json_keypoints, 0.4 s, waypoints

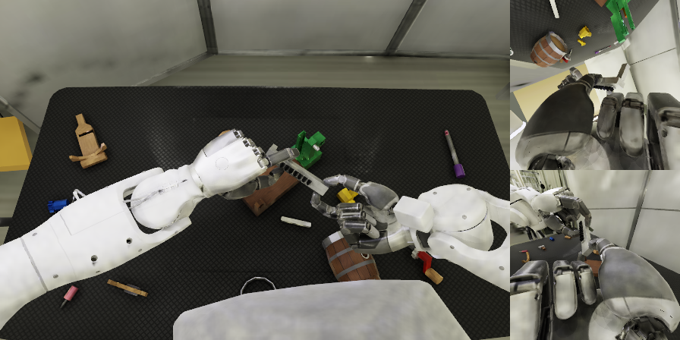R 415 -66 202, 51 84 19, 48 -46 75, 24, tips -39 -81 197, -36 -110 197, -18 -77 99, 1 -78 93, 19 -85 82. L 455 2 217, 39 -70 -60, 48 -40 78, 18, tips -43 85 194, -44 111 196, -21 74 101, -1 77 95, 18 83 84. Camera 176 52 786, 42 0 -91, 1 -100 0
{"right": {"points": [352.8, -166.1, 179.5, 404.2, -55.7, 185.6, 425.0, -75.8, 218.3], "thumb": [-39.1, -81.3, 197.4], "index": [-36.4, -109.9, 197.2], "middle": [-18.5, -76.9, 99.2], "ring": [1.3, -78.3, 93.2], "little": [19.1, -84.8, 82.0]}, "left": {"points": [408.5, 86.2, 288.7, 463.8, -5.6, 231.5, 445.8, 9.4, 202.3], "thumb": [-43.3, 85.0, 193.6], "index": [-43.6, 111.2, 195.5], "middle": [-21.0, 74.2, 101.4], "ring": [-1.0, 76.8, 94.7], "little": [17.6, 83.0, 83.6]}}

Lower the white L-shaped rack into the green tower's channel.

{"right": {"points": [352.7, -166.0, 179.3, 409.9, -61.1, 194.5, 419.4, -70.3, 209.4], "thumb": [-38.3, -82.9, 196.6], "index": [-35.7, -107.9, 196.4]}, "left": {"points": [408.3, 86.1, 288.6, 459.6, -2.1, 224.7, 450.0, 5.9, 209.1], "thumb": [-43.9, 84.0, 194.1], "little": [17.5, 83.1, 83.5]}}
